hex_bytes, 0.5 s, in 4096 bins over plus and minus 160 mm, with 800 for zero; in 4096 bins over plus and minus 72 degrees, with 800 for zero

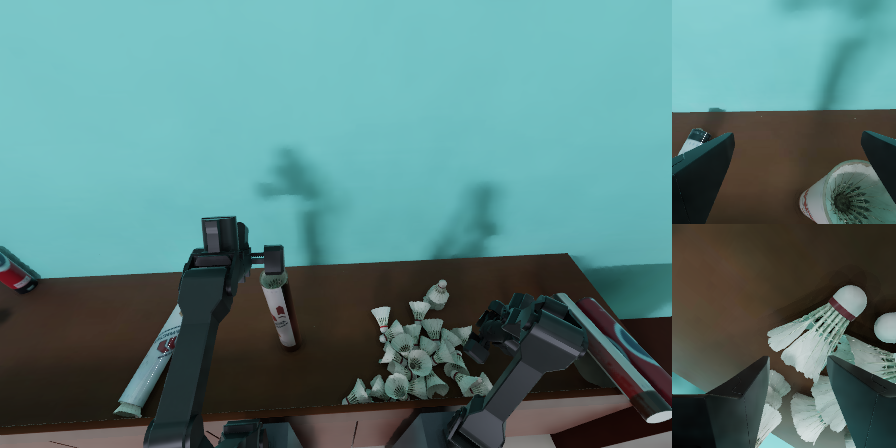R 434 899 407, -10 91 41, -65 26 -71, 40. L -212 540 430, -7 64 77, 100 2 7, 86. Camera 983, 0 71 70, 100 1 0

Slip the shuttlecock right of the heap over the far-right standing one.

91D8E17DC77B84DADB8A6800800800800800800000
